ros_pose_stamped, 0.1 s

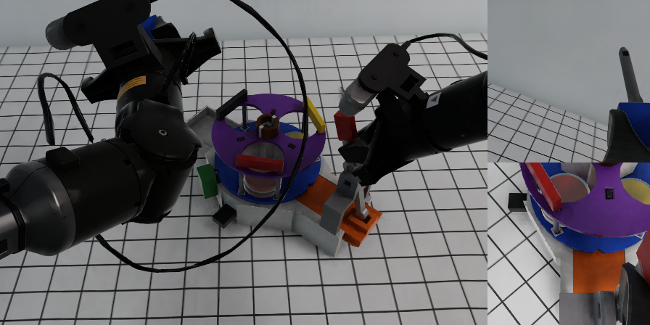R 367 -78 176, 40 49 -77, 77 -64 -1, 12. L 442 155 298, 98 15 -11, 18 -94 29, 24. Camera 17 48 581, 64 1 -77, -1 -100 -2
right_pose: {position: {x: 0.3667, y: -0.0780, z: 0.1761}, orientation: {x: -0.853, y: -0.399, z: -0.304, w: 0.146}}
right_gripper: {position: 0.0120}
left_pose: {position: {x: 0.4421, y: 0.1552, z: 0.2978}, orientation: {x: 0.726, y: 0.164, z: 0.666, w: 0.046}}
left_gripper: {position: 0.0237}

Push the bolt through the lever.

right_pose: {position: {x: 0.3649, y: -0.0810, z: 0.1600}, orientation: {x: -0.857, y: -0.401, z: -0.291, w: 0.141}}
right_gripper: {position: 0.0047}
left_pose: {position: {x: 0.4421, y: 0.1551, z: 0.2979}, orientation: {x: 0.726, y: 0.164, z: 0.666, w: 0.046}}
left_gripper: {position: 0.0000}
